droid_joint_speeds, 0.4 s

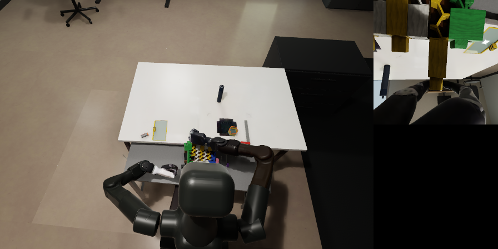R joints -87 -33 97 1 -65 7 -2, 524 33 181, 73 21 -65, -23 97 6, 19, tips -10 89 172, -11 129 185, -17 88 124, -37 96 123, -56 103 119. L joints -38 50 -67 8 147 22 53, 370 131 11, 70 -69 -19, -69 -58 -42, 0, tips -10 106 162, -12 138 166, 6 108 114, 22 106 114, 43 109 112. Camera -90 49 1281, 53 3 -85, 6 -100 1

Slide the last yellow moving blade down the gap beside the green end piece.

[0.04, 0.01, 0.00, -0.01, -0.02, -0.01, 0.00, 1.00, 0.000, 0.000, 0.000, 0.000, 0.000, 0.000, 0.000, 0.000, 0.000, 0.000, 0.000, 0.000, 0.000, 0.000, 0.000, 0.00, 0.00, 0.00, 0.00, 0.00, 0.00, 0.00, 1.00, 0.000, 0.000, 0.000, 0.000, 0.000, 0.000, 0.000, 0.000, 0.000, 0.000, 0.000, 0.000, 0.000, 0.000, 0.000]
